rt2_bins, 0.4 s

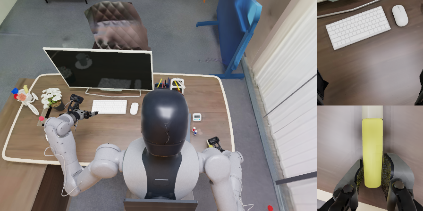R 179 -384 30, 43 18 -88, 37 -93 -1, 24. L 354 454 348, 75 -30 -59, -36 -93 2, 121. Camera -172 -1 1342, 49 2 -87, 2 -100 -1

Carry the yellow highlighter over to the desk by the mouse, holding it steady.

0 146 130 167 129 128 135 255 128 127 125 129 128 125 0
